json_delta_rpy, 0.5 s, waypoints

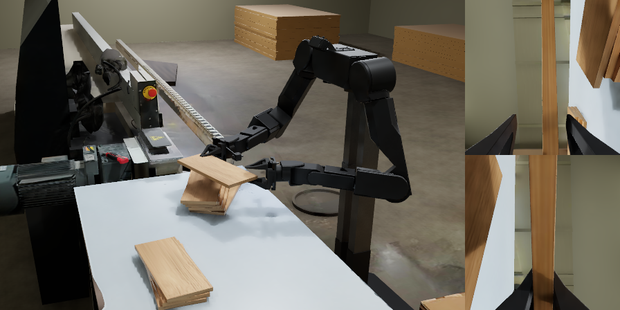R 492 -119 141, 89 45 -1, 1 0 100, 11. L 402 108 148, 95 -30 0, 1 1 -100, 45. Camera 1046 1679 835, -33 -88 -34, -94 35 0

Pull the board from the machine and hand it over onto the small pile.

{"right": {"position": {"x": -0.1, "y": 0.1, "z": 0.0}, "grip": 0.00}, "left": {"position": {"x": 11.1, "y": -5.2, "z": -3.3}, "rotation": {"roll": -0.5, "pitch": 0.5, "yaw": 0.2}, "grip": 0.36}}
